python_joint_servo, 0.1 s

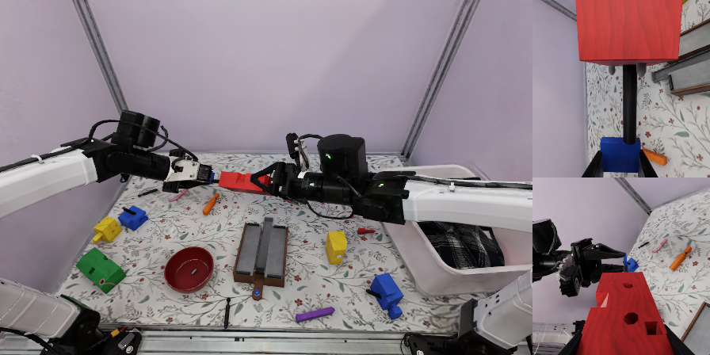R joints 57 88 66 5 -6 49, 246 25 285, 43 86 -27, 48 -48 -74, 60. L joints -22 78 65 -30 30 79, 317 176 238, 41 -70 -59, -73 14 -67, 29. Camera -172 9 649, 77 2 -64, 2 -100 -1
right.servo_j([0.998, 1.534, 1.146, 0.093, -0.106, 0.847])
right.gripper.move(0.060)
left.servo_j([-0.382, 1.362, 1.134, -0.517, 0.516, 1.379])
left.gripper.move(0.029)

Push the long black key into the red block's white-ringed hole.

right.servo_j([0.996, 1.541, 1.144, 0.095, -0.107, 0.847])
right.gripper.move(0.020)
left.servo_j([-0.430, 1.382, 1.197, -0.560, 0.534, 1.379])
left.gripper.move(0.000)
